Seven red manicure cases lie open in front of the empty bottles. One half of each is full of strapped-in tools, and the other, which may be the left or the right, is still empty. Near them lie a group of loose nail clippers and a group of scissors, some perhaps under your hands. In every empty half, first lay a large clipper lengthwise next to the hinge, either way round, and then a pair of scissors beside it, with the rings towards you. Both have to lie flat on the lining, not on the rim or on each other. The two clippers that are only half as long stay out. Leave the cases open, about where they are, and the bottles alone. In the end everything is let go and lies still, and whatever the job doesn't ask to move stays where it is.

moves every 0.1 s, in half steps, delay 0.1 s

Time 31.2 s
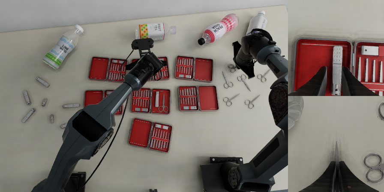C576 R600669326531595510532500405005 L495665324493592539599501516018

R416454498498468506496 L450478472491468487510
R414462496496468506496 L446484468491468489505
R410466496498468504496 L444486468491468489500
R408468493498468504496 L446486468493468487500
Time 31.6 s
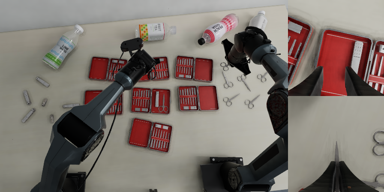C576 R587664326526595514548499412005 L487662319490594532595499532028

R410470494498470504496 L448486470495468488500
R408472495498470504496 L448488470495468488500
R406472495500470504496 L448490470495468488500
R408472495500470504496 L450492470497468490500
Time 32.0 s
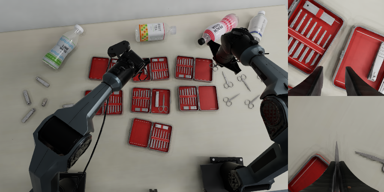C576 R573662325523596516562499422005 L478660314489596527588497547028

R408474497500470504496 L448494470497468490500
R406476495500468504496 L446496470497466490500
R408474499502470504496 L448496470497468490500
R406476501504470504496 L446496470495468490500
